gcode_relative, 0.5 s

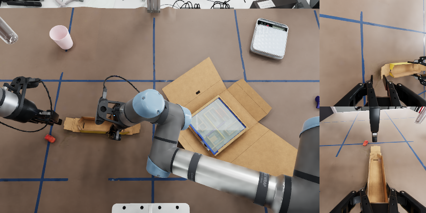R 396 163 19, 2 54 -84, 100 -5 -1, 56. L 402 357 56, -2 -32 -95, -5 -95 32, 35. Camera 189 -20 792, 35 -1 -94, -1 -100 1

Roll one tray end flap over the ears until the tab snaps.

T1 G91 G1 X0.0 Y0.0 Z0.0 A0.0 B0.0 C0.0 S55.6
T2 G91 G1 X1.0 Y5.3 Z-1.3 A0.5 B-0.2 C0.0 S34.4
